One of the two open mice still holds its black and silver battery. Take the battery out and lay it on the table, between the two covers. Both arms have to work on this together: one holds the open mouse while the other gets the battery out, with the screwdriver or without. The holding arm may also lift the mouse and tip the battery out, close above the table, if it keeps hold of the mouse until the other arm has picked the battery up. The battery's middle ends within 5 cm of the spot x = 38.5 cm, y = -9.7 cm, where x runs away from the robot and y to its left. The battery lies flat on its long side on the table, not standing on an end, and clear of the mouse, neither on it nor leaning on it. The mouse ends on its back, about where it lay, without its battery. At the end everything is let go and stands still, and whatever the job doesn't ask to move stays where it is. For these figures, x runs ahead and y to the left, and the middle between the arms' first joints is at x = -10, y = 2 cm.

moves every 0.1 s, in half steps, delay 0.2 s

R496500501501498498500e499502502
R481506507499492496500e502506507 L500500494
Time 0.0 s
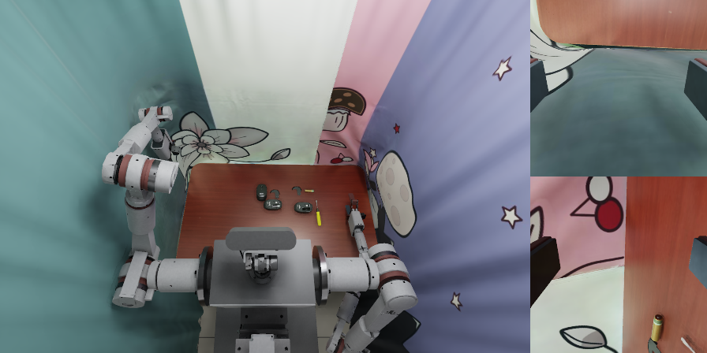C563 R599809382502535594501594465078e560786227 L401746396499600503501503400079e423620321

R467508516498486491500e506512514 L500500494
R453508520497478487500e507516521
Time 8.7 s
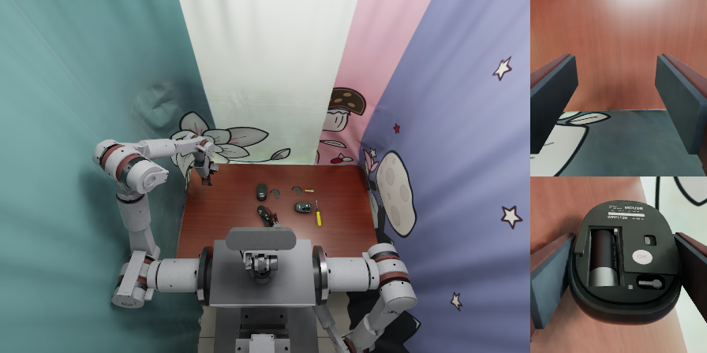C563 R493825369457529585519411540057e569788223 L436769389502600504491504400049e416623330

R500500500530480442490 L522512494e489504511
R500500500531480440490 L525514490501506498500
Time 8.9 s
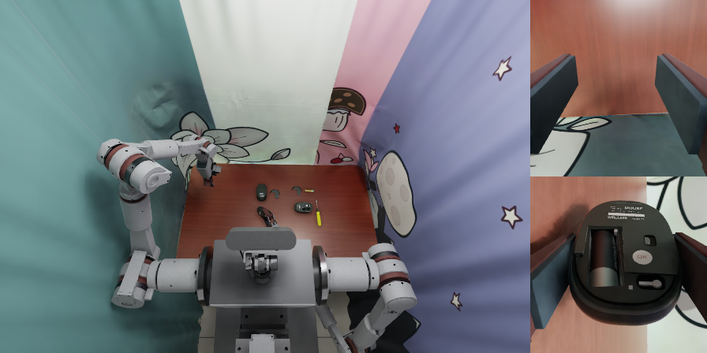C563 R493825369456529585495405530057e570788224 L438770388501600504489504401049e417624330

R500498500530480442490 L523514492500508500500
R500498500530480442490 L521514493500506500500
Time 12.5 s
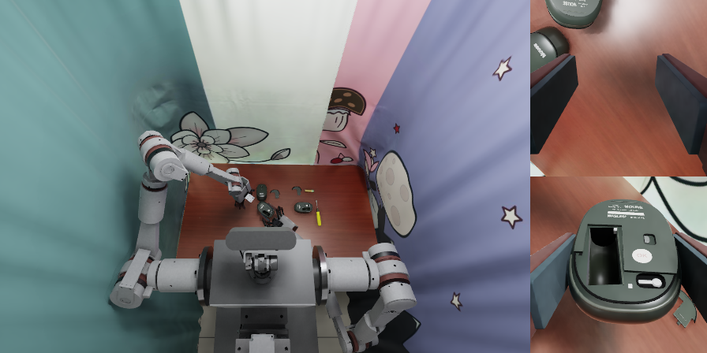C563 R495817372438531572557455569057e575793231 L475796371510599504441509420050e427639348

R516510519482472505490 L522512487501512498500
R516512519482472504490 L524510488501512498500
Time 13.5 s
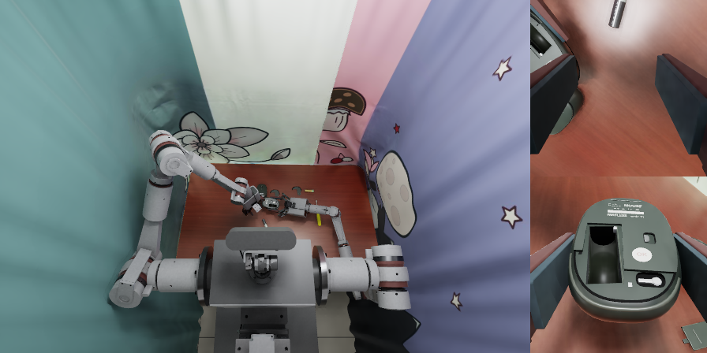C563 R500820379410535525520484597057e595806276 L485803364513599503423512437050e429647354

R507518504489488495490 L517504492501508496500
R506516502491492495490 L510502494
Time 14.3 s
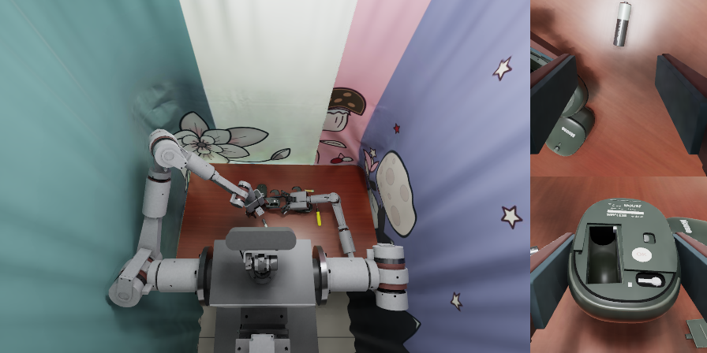C563 R501824381407538506504495600057e597805293 L489805361515599501417513446050e424655361

R506516502495496495490 L509500498501502498500e475524522
R506516500 L509500496499504498500
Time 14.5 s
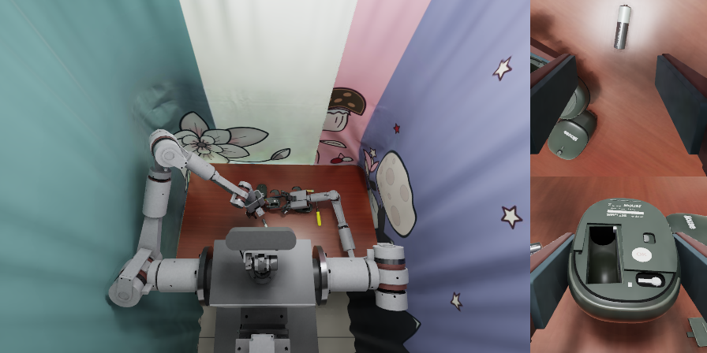C563 R501825381408538502501498600057e597805296 L489806361515599501416513448050e424656362

R505516497497500495490 L509500498
R505518497497500495490 L509500498501502498500
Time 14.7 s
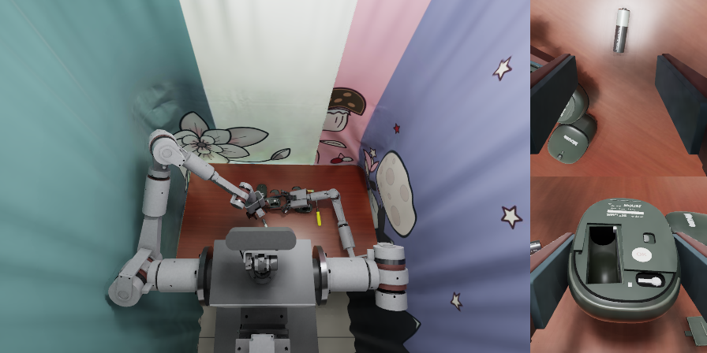C563 R501825381408538501500498600057e597805297 L490806360515599501415513449050e422658364

R505518497497500495490 L507498498e487514511
R505516497495500495490 L507498498501504498500e482518514
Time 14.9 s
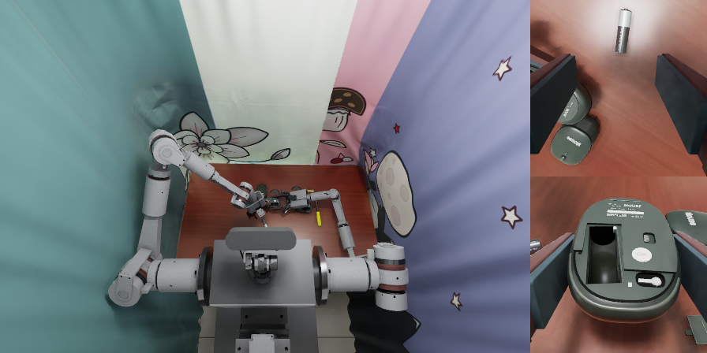C563 R501825381407538501500498600057e597805297 L491806360515599501415514449050e422659364

R505516497495500495490 L509500498
R505516497498500493490 L509500498
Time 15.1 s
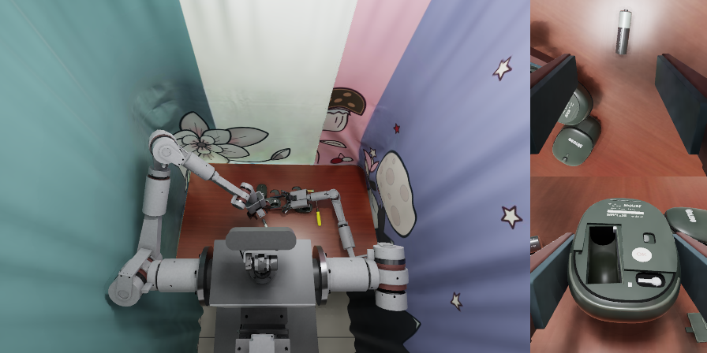C563 R501826381407538501500498600057e597805297 L491807360515599501414514451050e421660365

R505516497498500493490 L509498498501502498500
R505516497 L506498500501504498500e489512509
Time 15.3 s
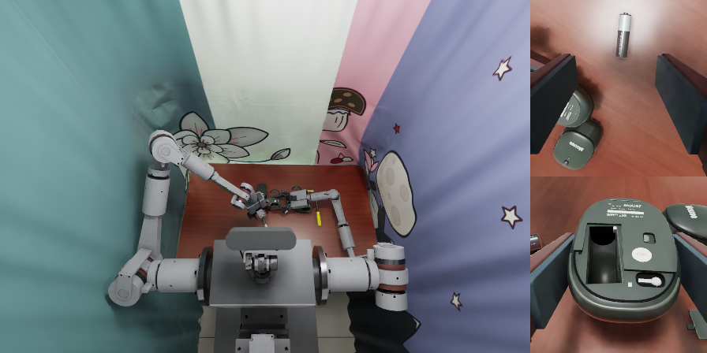C563 R501827381407538500500498600057e597805297 L491807359516599501414514451050e421661366

R505518497 L506498500e487514509
R505518497 L509498498501502498500
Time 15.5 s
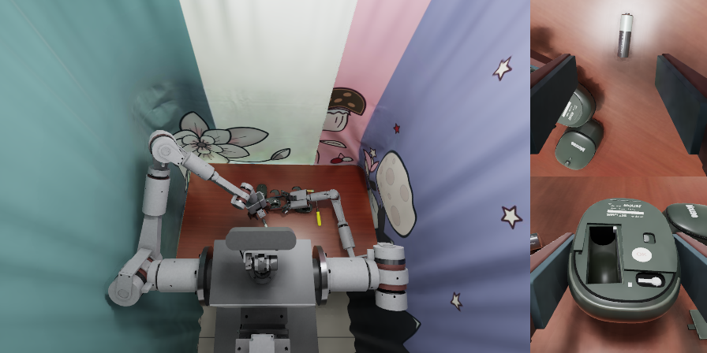C563 R501827381407538500500498600057e597805297 L492807359516599501413514452050e420662366

R505516497 L509498498
R505516497 L507500498501504498500
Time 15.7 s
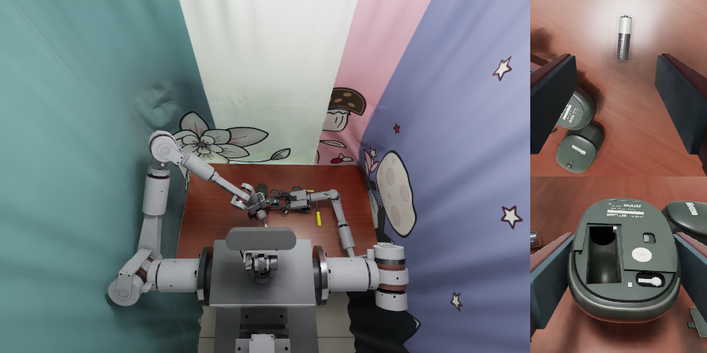C563 R501828381408538501500498600057e597805297 L492807359516599500413514453050e420663367

R505514497 L506498500
R505512497 L504496501
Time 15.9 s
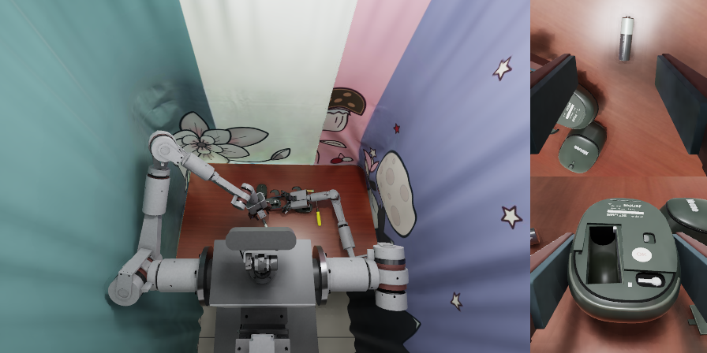C563 R501828382408538501500498600057e597805297 L492807359516599500412514454050e420663367

R505512497 L504498501e493506504
R504512495 L504498501e493506504
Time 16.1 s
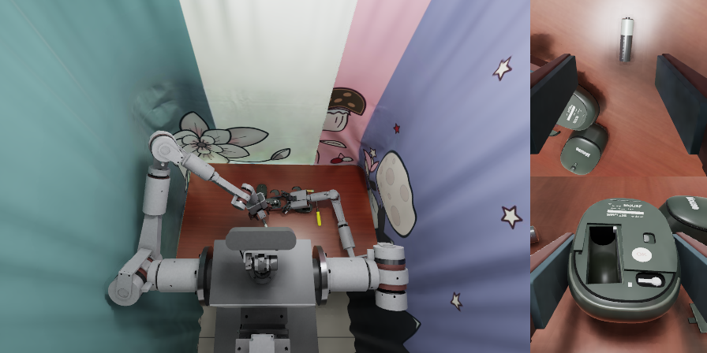C563 R502828382408538501500498600057e597805297 L492808359516599500412515455050e420664367

R503508497 L504496501
R502506499 L503498503
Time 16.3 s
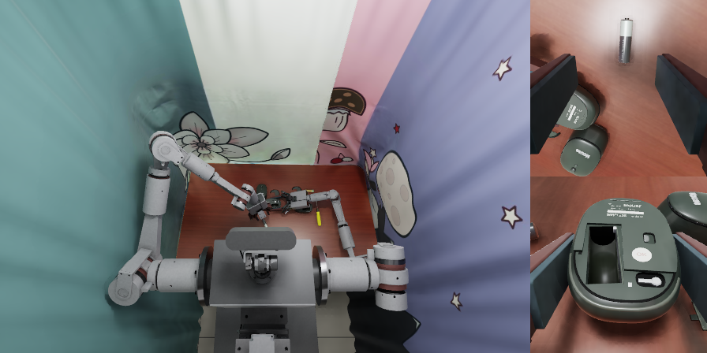C563 R502829381408539500500499600057e597805297 L492808358516599500412514456050e420664368

L502500501
hold
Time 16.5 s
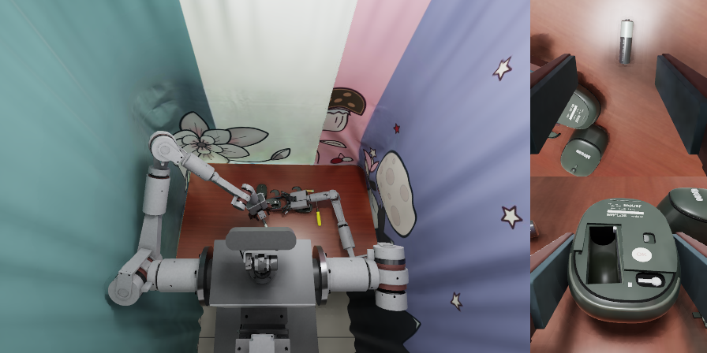C563 R502830381408540500500499600057e597805297 L493808358516599500412515456050e419665368

hold
hold
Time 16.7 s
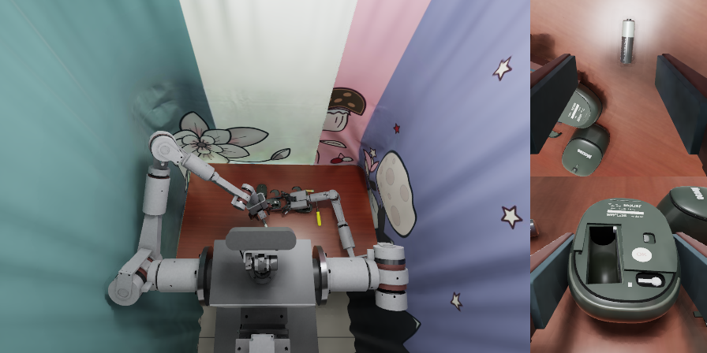C563 R502830381408540500500499600057e597805297 L493808358516599500412515456050e419665368

hold
L500532500501502504500e516528511
L502604499503510511500e548596528
L508654486504516516500e568646533
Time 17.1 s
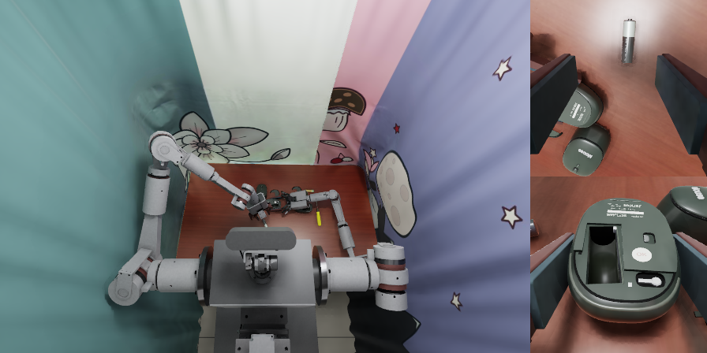C563 R502830381408540500500499600057e597805297 L493808359516599501412515456050e420667369

L507628475503514513500e557624520
L503558480500506506500e528558505
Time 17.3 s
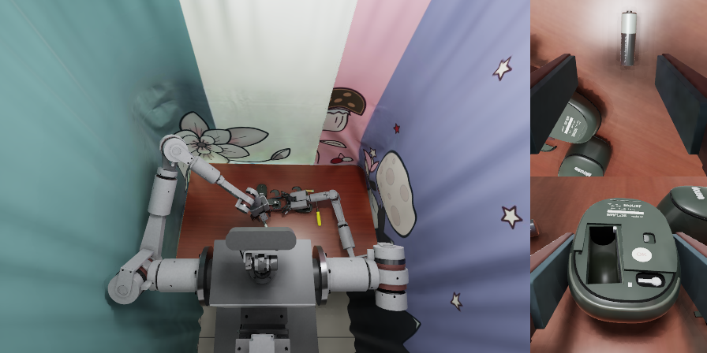C563 R502830381408540500500499600057e597805297 L494821359512599502409512460050e425677371

L498512491
hold
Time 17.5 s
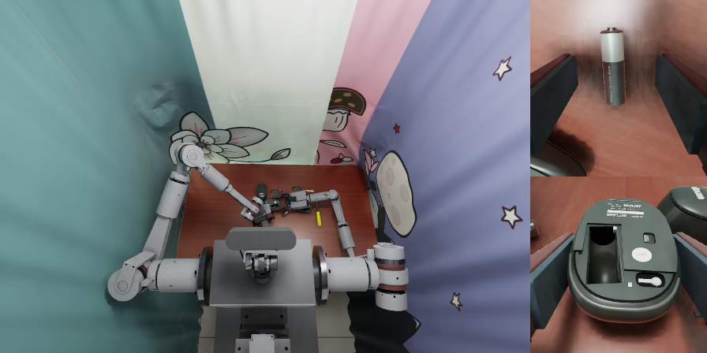C563 R502830381408540500500499600057e597805297 L494833356507600502407508464050e431688373

hold
hold
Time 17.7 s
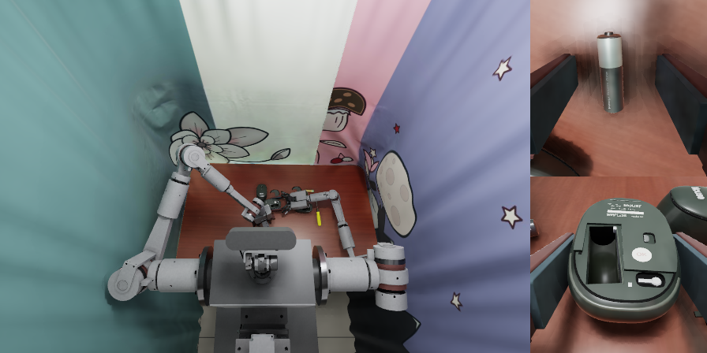C563 R502830381408540500500499600057e597805297 L494834356507600502407507464050e431689373

L501498502500500500485
L503496505500500500485
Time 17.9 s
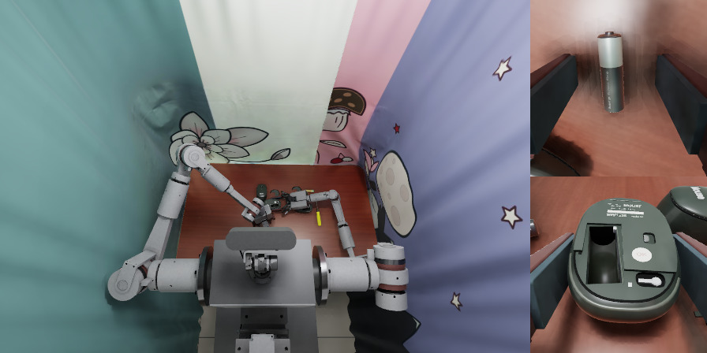C563 R502830381408540500500499600057e597805297 L494834356507600502407507464050e431689373

L501498502500500500460e478522511
L500500500500500500466e478522511
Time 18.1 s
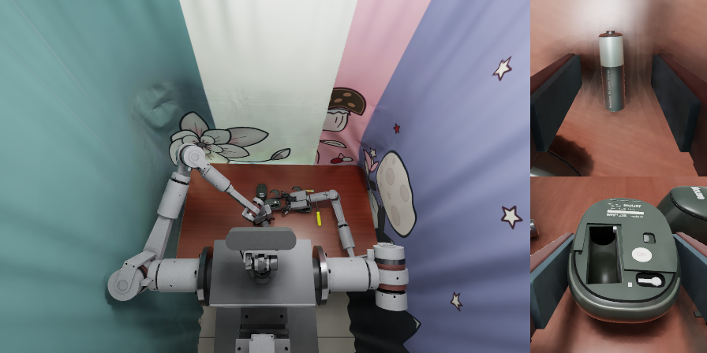C563 R502830381408540500500499600057e597805297 L494833356507600502407507464040e431690373

L502502499499500498479
L502500499500500500488
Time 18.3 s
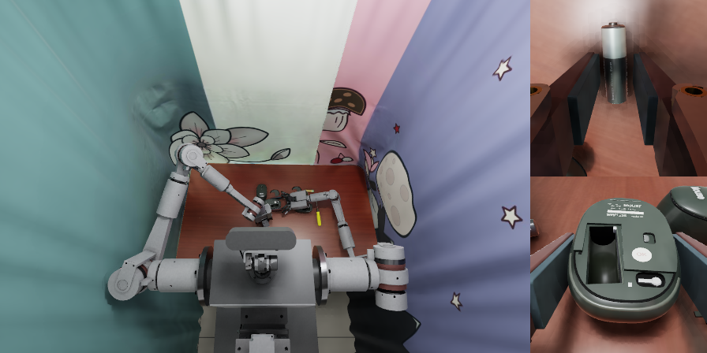C563 R502830381408540500500499600057e597805297 L494833357507600503407507464018e429691374

L500500500500500500488
L500500500501502498488
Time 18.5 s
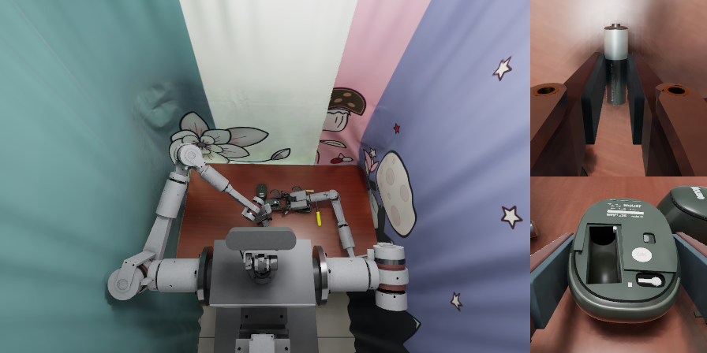C563 R502830381408540500500499600057e597805297 L495833357507600502407508464014e428692374

L498478499
L500456500
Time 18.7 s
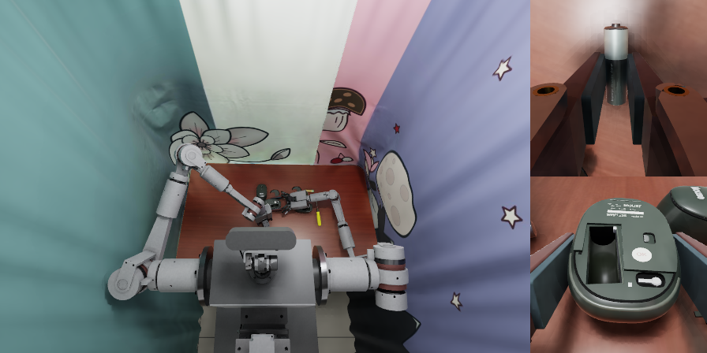C563 R502830381408540500500499600057e597805297 L495833357507600503407508464014e428692374

L521442531501504498490
L538436560501510498490e477482502
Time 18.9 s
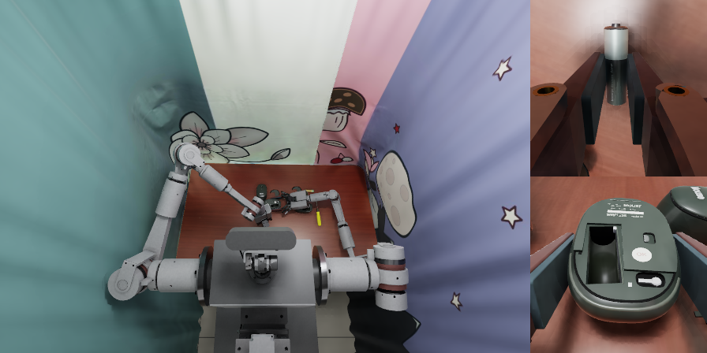C563 R502830381408540500500499600057e597805297 L495830357508600502407508464014e427690374

L544434568501512496490e481486501
L546434566501510496490
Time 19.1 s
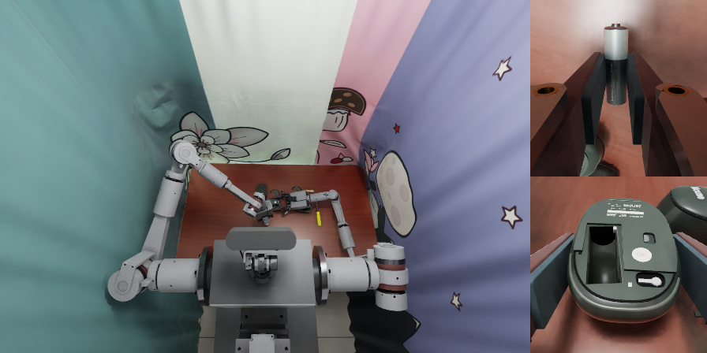C563 R502830381408540500500499600057e597805297 L497824361507600502406508468014e426686374

L544434568501510496490
L546434568501510496490
